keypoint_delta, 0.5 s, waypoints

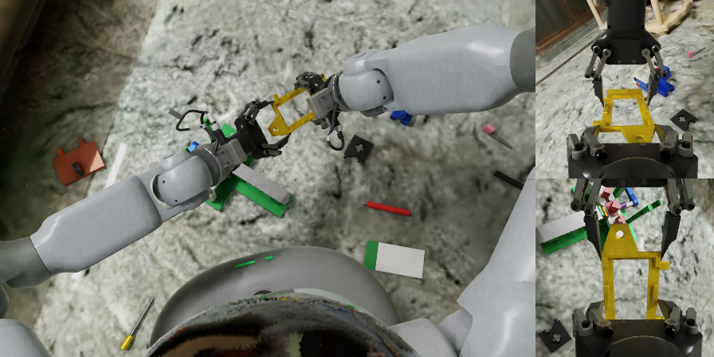R 80 978 409, -28 92 26, -48 -37 79, 76. L 27 961 369, 58 55 60, 48 37 -80, 76. Camera 1261, 0 97 24, 100 0 0

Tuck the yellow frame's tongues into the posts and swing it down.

R500500500506505488494495510 L501500499481485533520516468
